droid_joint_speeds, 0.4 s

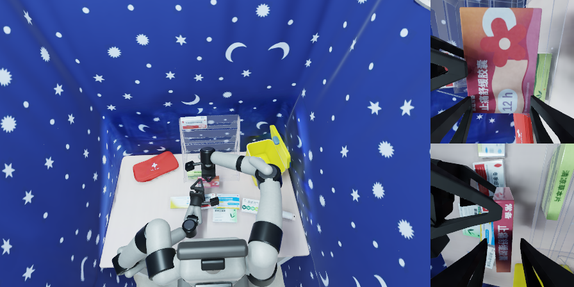R joints -79 13 -83 -80 24 54 -64, 422 2 181, -20 0 -98, 98 0 -20, 41. L joints 5 47 -59 -129 -69 49 5, 402 46 142, 96 -21 -19, -20 -2 -98, 66. Camera -122 0 1321, 55 -3 -84, -5 -100 0

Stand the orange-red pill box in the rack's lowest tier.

[0.03, -0.03, -0.02, 0.04, -0.01, 0.00, -0.01, 0.60, 0.00, 0.00, 0.00, 0.00, 0.00, 0.00, 0.00, 0.32]
